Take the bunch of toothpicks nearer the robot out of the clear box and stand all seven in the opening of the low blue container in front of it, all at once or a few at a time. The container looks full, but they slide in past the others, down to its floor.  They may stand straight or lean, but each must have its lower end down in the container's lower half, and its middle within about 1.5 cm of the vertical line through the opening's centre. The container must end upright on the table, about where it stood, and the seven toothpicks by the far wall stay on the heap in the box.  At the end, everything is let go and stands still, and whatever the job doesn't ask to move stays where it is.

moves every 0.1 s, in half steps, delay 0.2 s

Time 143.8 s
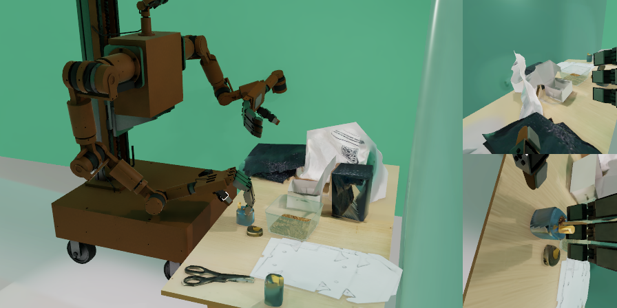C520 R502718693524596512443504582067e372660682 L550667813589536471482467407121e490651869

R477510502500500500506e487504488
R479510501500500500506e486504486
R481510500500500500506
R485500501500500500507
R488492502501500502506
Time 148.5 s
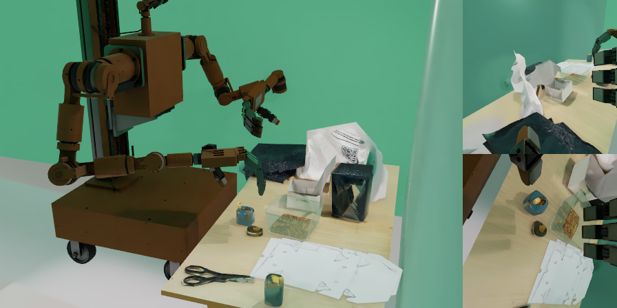C520 R501689673494599510433489574097e362663642 L550667813589536471482467407121e490651869

R523496494496488525505
R519496493498490518500
R522494490495492517500
R524496491496490523500
R520500491497492520500e577470449
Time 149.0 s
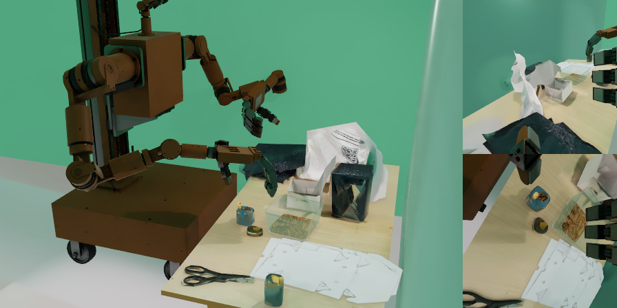C520 R507688671476597505430480568101e382661621 L550667813589536471482467407121e490651869

R524492496498490518506
R526490501497488522506
R522490503498490518500
R522492501498490518500
R526494495498488524500
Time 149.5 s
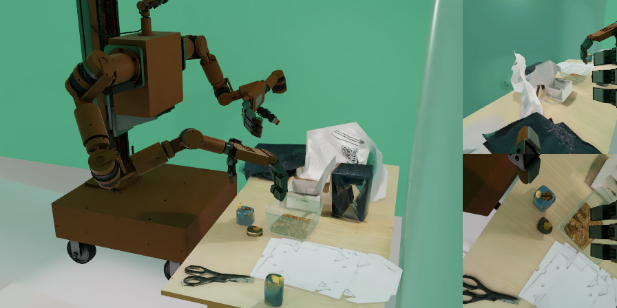C520 R513687670458591499429468563107e403653610 L550667813589536471482467407121e490651869

R518494498498492518500
R520490497498492518505
R526494495496488525505
R523492498498490518500
R519492500498490518500
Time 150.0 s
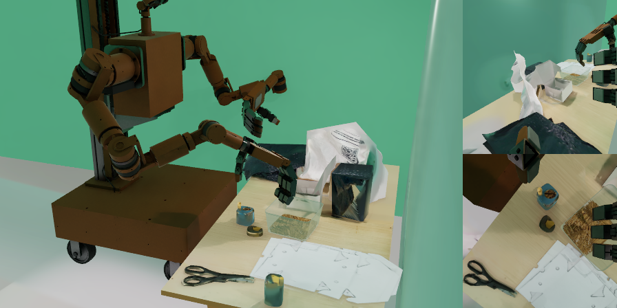C520 R518686668442581491431456558112e420644608 L550667813589536471482467407121e490651869

R524494496498488524500e564476541
R518494502498492518500e546490545
R507506508501498508500
R499522504
R498528501
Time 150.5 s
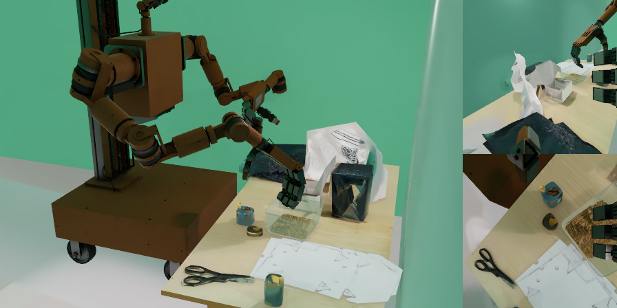C520 R523685667430570485434446553112e434638614 L550667813589536471482467407121e490651869

R498530501e485528524
R499530503e485530529
R498524505
R499522503
R498526501
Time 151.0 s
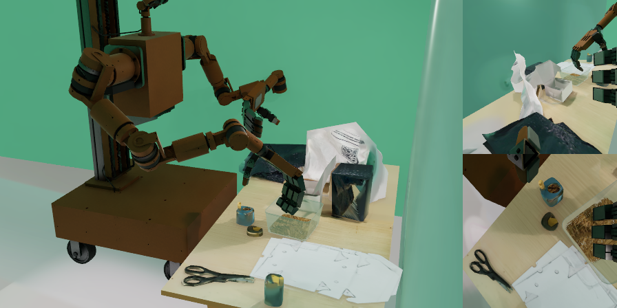C520 R523692668430570484435446553112e433642618 L550667813589536471482467407121e490651869

R497528499
R498526501e487518517
R498522501e488518519
R496518499
R494516496
